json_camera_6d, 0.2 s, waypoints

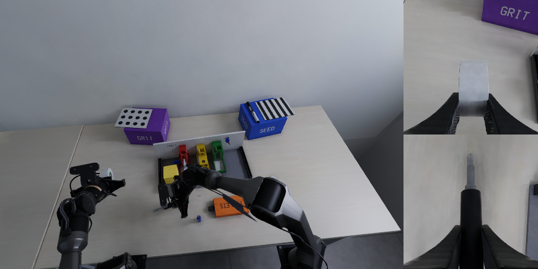R -109 276 822, -37 65 67, -25 -76 60, 20. L -341 164 727, -14 -10 99, 97 -19 12, 24. Camera 874, -3 -62 -79
{"right": {"position": [-0.109, 0.276, 0.822], "rotation": [-0.897, -0.058, -0.437, -0.245, -0.758, 0.604], "gripper": 0.020}, "left": {"position": [-0.341, 0.164, 0.727], "rotation": [-0.178, -0.976, -0.127, 0.974, -0.193, 0.116], "gripper": 0.024}}

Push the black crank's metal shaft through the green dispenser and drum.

{"right": {"position": [-0.108, 0.272, 0.818], "rotation": [-0.900, -0.064, -0.430, -0.235, -0.760, 0.606], "gripper": 0.000}, "left": {"position": [-0.342, 0.162, 0.724], "rotation": [-0.179, -0.975, -0.131, 0.975, -0.194, 0.109], "gripper": 0.000}}
